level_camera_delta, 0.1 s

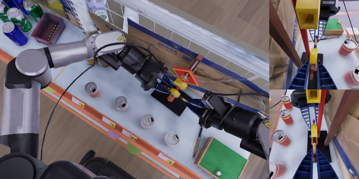R 205 722 166, -62 62 48, 62 0 79, 7. L 134 722 221, 76 45 -47, -52 0 -86, 16. Camera 843, 0 96 29, 100 0 0

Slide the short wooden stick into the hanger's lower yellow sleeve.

R498499503500500500493 L500500500500500500492
